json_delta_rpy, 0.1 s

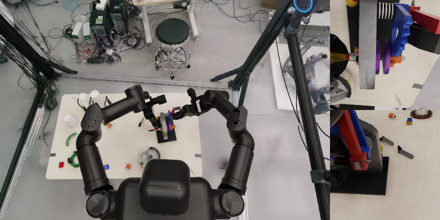R 480 -62 96, -12 71 -70, 12 -69 -72, 13. L 421 56 124, -41 -32 -85, -87 -15 47, 8. Camera 48 -5 1288, 38 0 -93, 0 -100 -1

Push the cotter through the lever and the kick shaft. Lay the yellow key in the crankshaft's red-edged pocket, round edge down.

{"right": {"position": {"x": 1.0, "y": 0.8, "z": -0.1}, "grip": 0.00}, "left": {"grip": 0.00}}
